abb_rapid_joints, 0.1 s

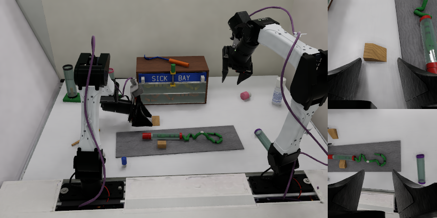R joints 22 81 88 -64 4 27, 298 -181 244, 52 13 -84, -5 -98 -18, 53. L joints -5 121 65 -9 75 61, 372 117 27, 2 -97 -23, -100 -3 7, 68. Camera -765 120 822, 83 -5 -55, -5 -100 0
T_ROB_R: MoveAbsJ [22.1,81.0,88.5,-64.3,4.2,26.6], vmax, fine, tool0;
T_ROB_R: g_MoveTo 53.2;
T_ROB_L: MoveAbsJ [-5.2,121.0,64.6,-8.8,75.3,61.3], vmax, fine, tool0;
T_ROB_L: g_MoveTo 68.0;

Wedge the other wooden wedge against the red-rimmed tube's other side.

T_ROB_R: MoveAbsJ [21.6,80.3,87.9,-62.9,3.1,24.4], vmax, fine, tool0;
T_ROB_R: g_MoveTo 54.2;
T_ROB_L: MoveAbsJ [-2.9,119.1,68.1,-19.0,78.4,68.7], vmax, fine, tool0;
T_ROB_L: g_MoveTo 68.1;
